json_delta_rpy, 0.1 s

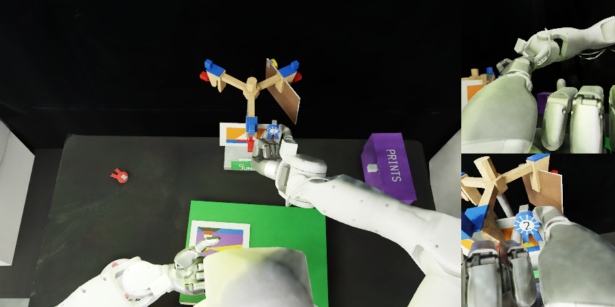R 597 -53 275, 100 4 -1, 3 -80 60, 32, tips -48 -77 198, -44 -116 199, -22 -77 99, -1 -79 92, 17 -86 81. L 280 64 280, 27 -63 72, -28 -77 -57, 47, tips -50 71 198, -49 127 199, -20 76 100, 0 77 94, 19 84 83. Camera 49 44 1232, 45 1 -90, 2 -100 -1

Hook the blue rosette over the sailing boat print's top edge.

{"right": {"position": {"x": -0.5, "y": 0.0, "z": -1.1}, "grip": 0.20}, "left": {"grip": 0.52}}
